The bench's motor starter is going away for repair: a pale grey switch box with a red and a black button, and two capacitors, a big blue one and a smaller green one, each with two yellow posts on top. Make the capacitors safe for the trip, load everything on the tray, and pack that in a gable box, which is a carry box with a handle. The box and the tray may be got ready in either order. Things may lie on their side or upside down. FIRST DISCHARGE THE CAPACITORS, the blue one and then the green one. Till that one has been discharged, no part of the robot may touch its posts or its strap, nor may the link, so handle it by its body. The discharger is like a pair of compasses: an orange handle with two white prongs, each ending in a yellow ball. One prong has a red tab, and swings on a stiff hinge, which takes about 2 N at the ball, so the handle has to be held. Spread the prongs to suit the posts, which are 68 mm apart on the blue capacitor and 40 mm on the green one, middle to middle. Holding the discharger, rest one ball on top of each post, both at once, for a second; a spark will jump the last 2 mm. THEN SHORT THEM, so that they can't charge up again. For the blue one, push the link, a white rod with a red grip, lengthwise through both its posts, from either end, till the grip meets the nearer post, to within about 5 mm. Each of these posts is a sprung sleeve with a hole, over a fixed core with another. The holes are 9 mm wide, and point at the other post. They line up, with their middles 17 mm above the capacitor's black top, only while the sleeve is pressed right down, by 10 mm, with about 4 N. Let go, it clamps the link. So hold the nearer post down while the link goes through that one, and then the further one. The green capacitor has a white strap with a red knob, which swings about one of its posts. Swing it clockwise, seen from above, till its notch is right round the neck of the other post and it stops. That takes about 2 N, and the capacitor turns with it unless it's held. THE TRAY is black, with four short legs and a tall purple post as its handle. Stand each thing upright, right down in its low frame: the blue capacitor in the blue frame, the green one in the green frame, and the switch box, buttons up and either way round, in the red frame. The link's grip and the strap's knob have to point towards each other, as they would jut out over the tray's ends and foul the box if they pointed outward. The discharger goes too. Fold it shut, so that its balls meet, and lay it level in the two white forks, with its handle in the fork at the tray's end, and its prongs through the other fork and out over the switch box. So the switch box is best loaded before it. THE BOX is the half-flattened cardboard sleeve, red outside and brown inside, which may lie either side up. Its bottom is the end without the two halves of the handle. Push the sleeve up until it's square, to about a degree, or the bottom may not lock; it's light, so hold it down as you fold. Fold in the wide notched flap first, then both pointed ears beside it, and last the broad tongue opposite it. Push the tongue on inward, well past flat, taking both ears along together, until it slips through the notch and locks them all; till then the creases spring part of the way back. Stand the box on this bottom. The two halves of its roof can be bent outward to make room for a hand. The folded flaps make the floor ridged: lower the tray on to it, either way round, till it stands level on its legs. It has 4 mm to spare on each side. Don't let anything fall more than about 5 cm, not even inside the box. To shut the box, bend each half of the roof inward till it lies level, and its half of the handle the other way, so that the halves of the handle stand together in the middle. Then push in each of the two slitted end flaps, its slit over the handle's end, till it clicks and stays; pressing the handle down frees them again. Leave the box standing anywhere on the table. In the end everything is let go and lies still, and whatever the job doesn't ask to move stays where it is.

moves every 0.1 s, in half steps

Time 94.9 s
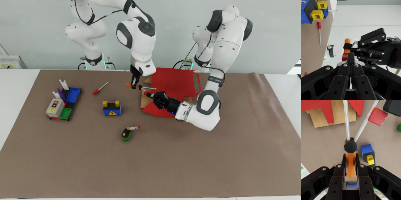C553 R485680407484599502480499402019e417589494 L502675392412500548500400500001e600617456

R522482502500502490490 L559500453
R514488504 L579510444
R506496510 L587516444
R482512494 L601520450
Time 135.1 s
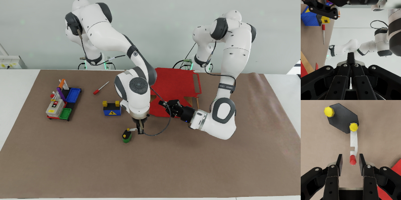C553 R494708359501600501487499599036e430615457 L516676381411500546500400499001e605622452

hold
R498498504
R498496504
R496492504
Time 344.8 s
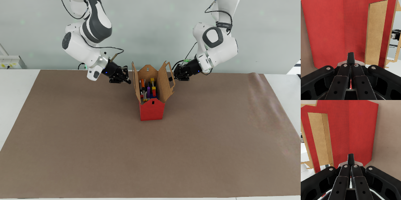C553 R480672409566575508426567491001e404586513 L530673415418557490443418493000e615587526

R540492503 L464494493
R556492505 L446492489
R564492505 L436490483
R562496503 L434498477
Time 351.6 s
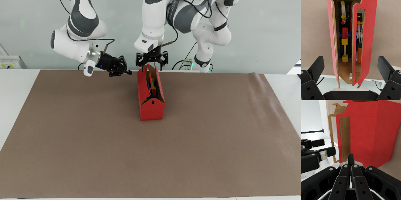C553 R482655409581557510443582494001e401586515 L506658412501600501401501487088e589592497

L512578504
L508578504
L508574506
L506562504498502504494
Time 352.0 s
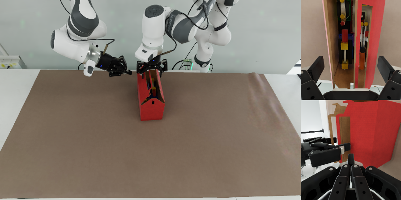C553 R482655409581557510443582494001e401586515 L507669412502600501401502487088e589592497

L504552502498502504494
L504532502498502504492
L502518500
L500506500498502504492
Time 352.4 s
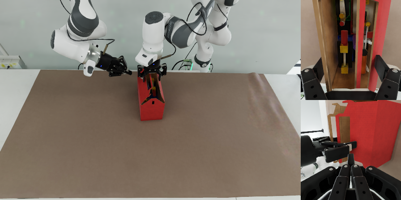C553 R482655409581558510443582493001e401586515 L507674412501600501401502487079e589592497

L498502500498502504494
R505512474 L496502500498502504485
R509524446 L496502500498502504490
R514536420 L494502500498502504490
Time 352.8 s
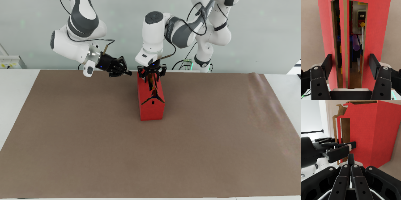C553 R482656407581558510443582494001e402586513 L507674412501600501401501487064e589592497

R514536424 L494502500
R516542412 L494504500498502502485
R516544406 L494506500498502502485
R518544396 L492508500498502502486
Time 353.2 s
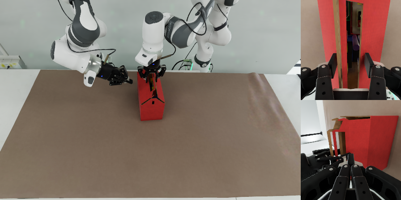C553 R483661397580558511442581495001e405587502 L507674412501600501401501488049e589592497

R516536416 L492508498
R518538412496498496500 L492514498498500504485
R522538410496498496500 L492518498498500504485
R524540400496500494500 L492524498498500504487
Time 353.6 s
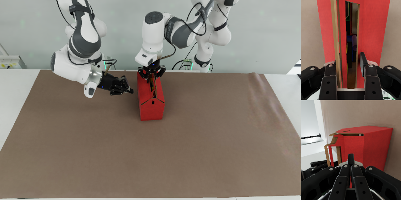C553 R485666386580559511441581495001e408589491 L506674412501600501401501488034e589592497

R522532420496500494500 L494522500
R542532427496500494500 L494526500500500502492
R559532433496500494500 L496530500500500502492
R559522447496500494500 L496528500500500502493
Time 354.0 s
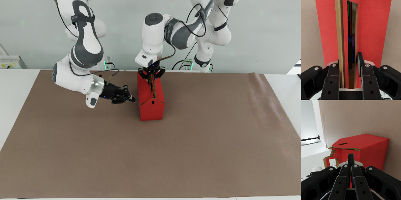C553 R488670378579560512441580494001e411593482 L506676412501600500401501488026e589592497

R571520461496502492500 L494530498500500502495
R575516474498502492500 L494532498500500502495
R574514482498504492500 L494532498500500502495
R558508483498506494500 L494528498
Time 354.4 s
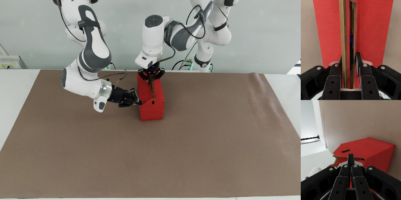C553 R496672376579560513441580492001e414595478 L506678412501600501401501488021e589592497

R552508483498506494500 L494526498
R548506483500506494500 L494526498
R546506485500508492500 L494526498
R544508485500508492500 L494524498
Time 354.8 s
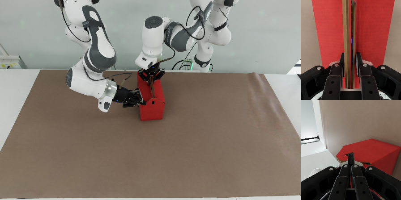C553 R500672376579560513441580492001e415596477 L506679413501600501401501488021e589592496

R542508485500508492500 L494524496
R540508485500506494500 L494524496
R540508485500506494500 L494524496
R540508485500506494500 L494524496
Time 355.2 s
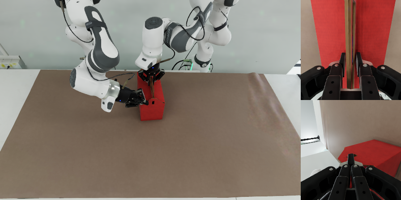C553 R503673377579560513441580491001e416596477 L506680413501600501401501488021e589592496

R534508485500506494500 L494522496498500502479
R528508485500508494500 L496520496498500502479
R522506482500508494500 L496520496498500502481
R520506482500508494500 L496516496500500502493
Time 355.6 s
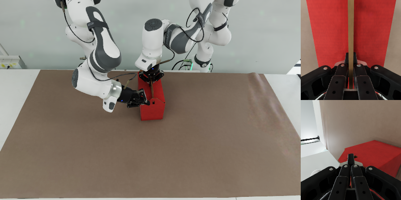C553 R505673377579560512441580492001e417596476 L506682413501600501401501488006e589592496

R520506484500506492500 L496508496498500502493
R520506484500506492500 L496506496498500502493
R520506484500506492500 L496506496
R520506484500506492500 L496506496
R520504484500506494500 L496506496
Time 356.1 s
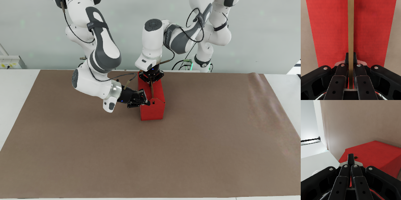C553 R505673376580559512442581493001e417596476 L506682413501600501401501488006e589592496

R518506486498504494500 L496506496
R514504490 L496504496
R510502492 L496502496
R506500494 L496502496
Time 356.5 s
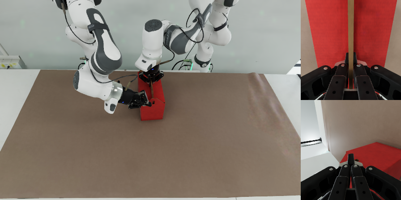C553 R507674375581558511443582494001e417597475 L506682413501600500401501488006e589592496

R506500494 L496500496
R504502496 L496500496
R504502498 L496500496
R504502498 L496500496
R504502498 L496500496
R504502498 L496500496
R504502498 L498500496
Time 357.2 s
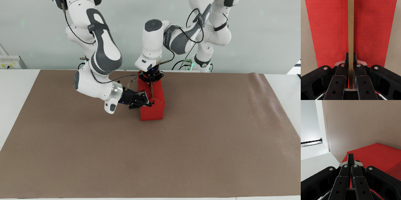C553 R507673375581557511443582493001e417597475 L506682412501600500401501488006e589592496

hold
hold
hold
hold
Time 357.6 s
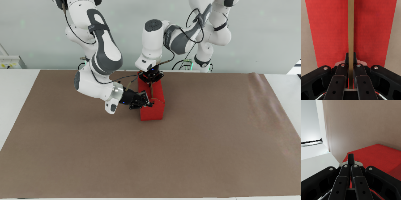C553 R508674375582557510444582493001e418597475 L506682412500600500401500488006e589592496

hold
hold
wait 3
R500496510
R500494518
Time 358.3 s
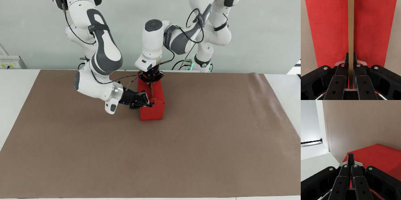C553 R508674375582557510444582493001e418597475 L506682412500600500401500488006e589592496

R497492526
R495492534
R491492540
R489492544
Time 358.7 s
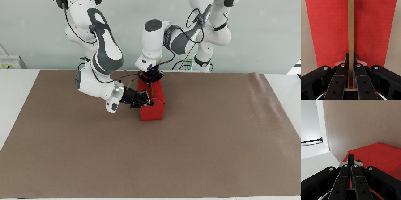C553 R508674377582557511444582493001e418596476 L506682412500600500401500488006e589592496

R487496546
R487498548
R487504546
R489508544
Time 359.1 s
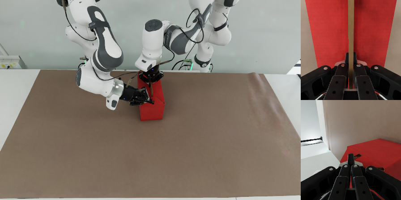C553 R508674381582557511444582493001e417595479 L506682412500600500401500488006e589592496

R489510544
R489512544
R491508538
R493506532
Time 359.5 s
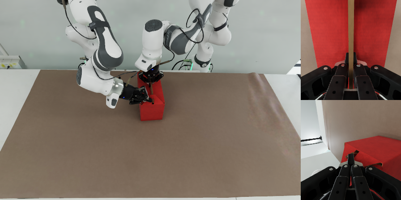C553 R507676384582556510444583493001e416594481 L506683412500600500401500488006e589592496

R493500524
R493500524
R496500500
R499500474
R491498464
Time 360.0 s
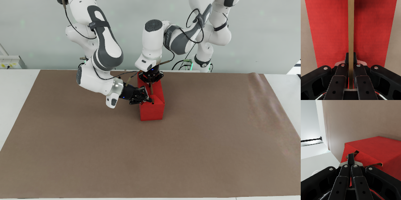C553 R507676383582556509444583493001e416594481 L506683412500600500401500488006e589592496

R481498456
R453498463
R427496474
R414492486504496504500
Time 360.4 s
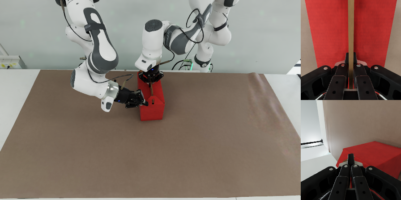C553 R503676377583556508445583494001e416595479 L506683412500600500401500488006e589592496

R410490514502494504500
R411488540502494506500
R423488556502494506500
R438490587502494508500
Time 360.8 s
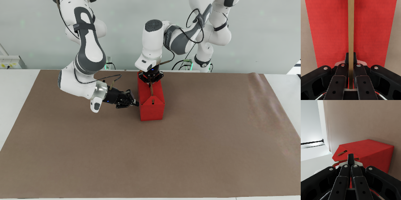C553 R491674376584554507446584494001e412593481 L506682412500600500401500488006e589592496

R454492609502494508500
R461494627502494508500
R468496609500494508500
R472498611500494508500
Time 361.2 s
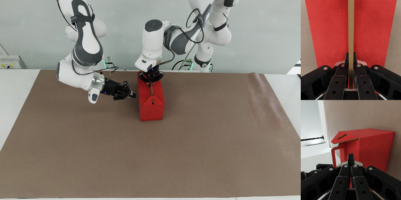C553 R487673388584554509446584495001e409590490 L506682412500600500401500488006e589592496

R474500613500496508500
R475502620500496508500
R478502602498496510500
R476500604498498508500
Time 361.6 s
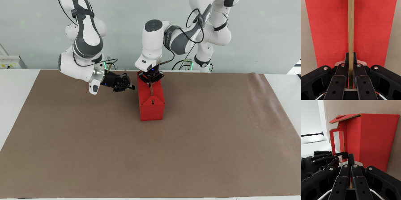C553 R486672401583554510446584495001e406587500 L506682412500600500401500488006e589592496

R476500608496498508500
R476502616498498508500
R478502598498500508500
R478500600498500508500
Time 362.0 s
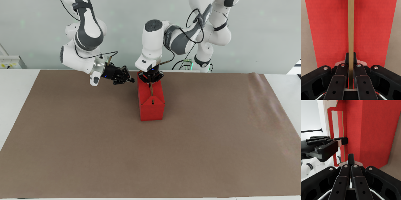C553 R484672413583555511446584494001e403586511 L506682412500600500401500488006e589592496

R478500604498500508500
R478500614498500506500
R478500596498502506500
R480498598498504506500
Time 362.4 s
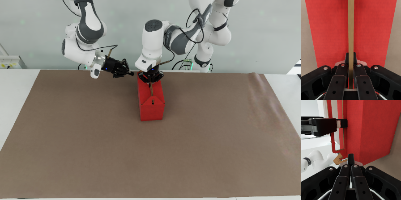C553 R483672425583555511446584492001e399586523 L506682412500600500401500488006e589592496

R482496602500504506500
R486498612500504506500
R488498590500504506500
R508500586500504506500
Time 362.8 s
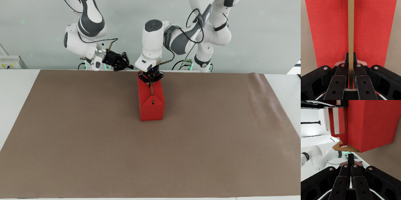C553 R482671437582555512445583492001e395589535 L506682412500600500401500488006e589592496

R530504581500506506500
R529506563500506506500
R545510549500504506500
R555512535500504504500
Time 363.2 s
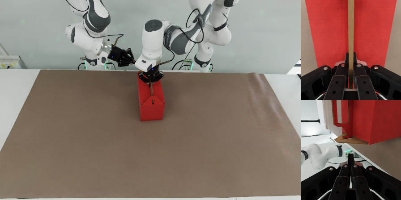C553 R488671445582556511445583492001e393591541 L506682412500600500401500488006e589592496

R563512525
R566516521502504504500
R550514509504504506500
R534512497504502506500
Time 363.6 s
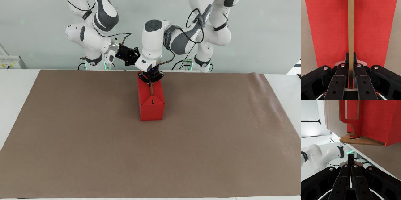C553 R497673448582556510445583491001e394591540 L506682412500600500401500488006e589592496

R520504480
R515498470
R513498464
R509502462
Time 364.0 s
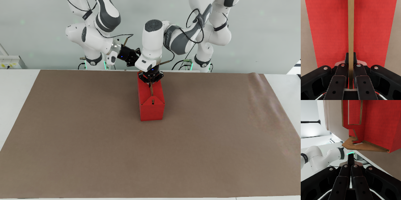C553 R499672446582556510444583492001e395589537 L506682412500600500401500488006e589592496

R505506460
R503510458
R503514460
R501518460
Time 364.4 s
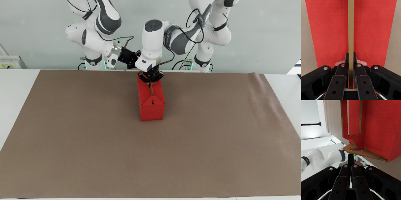C553 R500673441582556510444583494001e398588532 L506682412500600500401500488006e589592496

R501524462
R501526464
R499520472
R498514480
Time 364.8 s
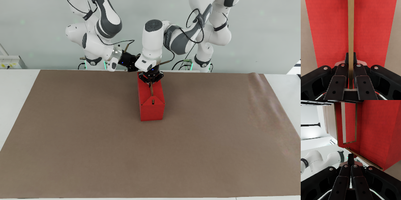C553 R501675438582556510444583494000e400587528 L506682412500600500401500488006e589592496

R498510484
R496510486 L498502504
R492510510 L498502504
R489510534 L498502504
R481508542 L498502504
R473506549 L498502504
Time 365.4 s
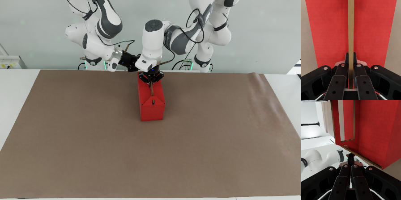C553 R501676440582557511444582494000e399587528 L506682412500600500401500488006e589592496

R445496539 L498502504
R425488528 L498502504
R426486520 L498502504
R424488516 L498502504
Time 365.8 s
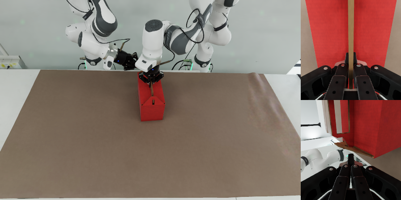C553 R494675441583555509445583495000e396588533 L506682412500600500401500488006e589592496

R428494516498496504500 L498502504
R434498517498496506500 L498502504
R440500519498496506500 L498502504
R448502519498496508500 L498502504
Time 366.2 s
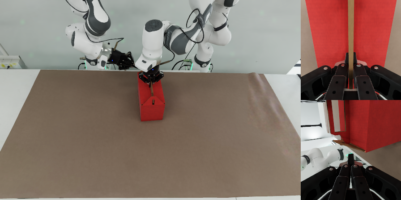C553 R488673440583554509446584495000e395589537 L506682412500600500401500488006e589592496

R452502521498494508500 L498502504
R456502521498494508500
R456502519498496508500
R456502519498496508500
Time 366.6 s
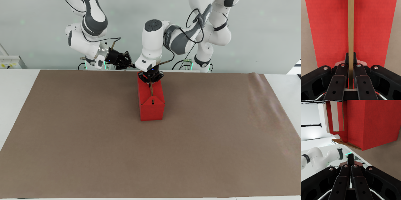C553 R484673440583555509446584495000e394590538 L506682412500600500401500488006e589592496

R458502519498496508500
R464502521498496508500
R470504521498494508500
R474506523500494508500
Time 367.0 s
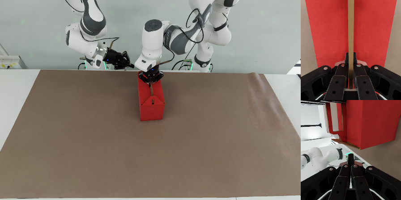C553 R483673440583555508446584495000e394590539 L506682412500600500401500488006e589592496

R476506523500494508500
R476506521500496508500
R476506519498496508500
R476506519498496508500
R476506519498496508500
R476506519498496508500
R476506519498496508500
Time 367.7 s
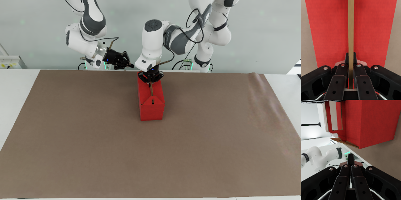C553 R482673440583556509445583494000e394590539 L506682412500600500401500489006e589592496

R480504520500496506500
R486502516
R494500510
R498500504
